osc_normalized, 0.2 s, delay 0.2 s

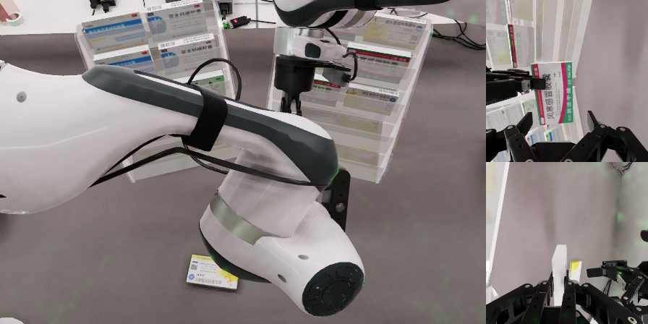R 372 -65 207, -60 9 -79, -80 1 61, 18. L 306 -24 211, 75 15 -65, -66 2 -75, 89. Camera -23 2 799, 52 3 -86, 0 -100 -4

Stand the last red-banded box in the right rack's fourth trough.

[0.061, -0.156, 0.028, -0.031, -0.161, -0.039, 0.59, 0.131, -0.001, -0.105, 0.036, 0.136, -0.172, -1.00]
